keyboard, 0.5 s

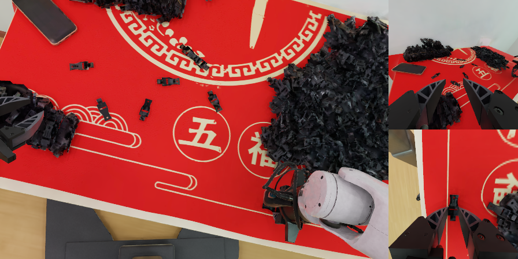R 306 813 43, -6 100 -1, 21 2 98, 21. L -224 662 214, 64 44 62, 74 -15 -65, 48. Camera 846, 12 96 27, 99 -13 0

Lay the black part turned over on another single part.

R> a93 r69 w67 i3 q1 j29 x11 L> d81 r5 w12 i6 e20 l11 x1
